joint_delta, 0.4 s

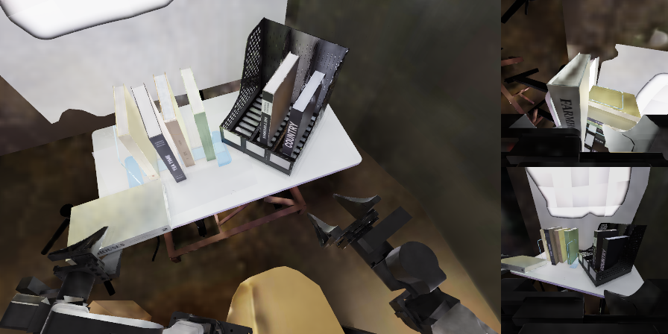R joints 43 79 32 42 -3 0, 304 40 166, 70 71 -8, 72 -70 0, 74. L joints 91 96 40 -2 62 -41, 159 525 75, 88 26 -39, 34 21 92, 74. Camera 93 168 744, 44 8 -90, 19 -98 0

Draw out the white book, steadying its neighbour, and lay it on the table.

L500537488543489507500
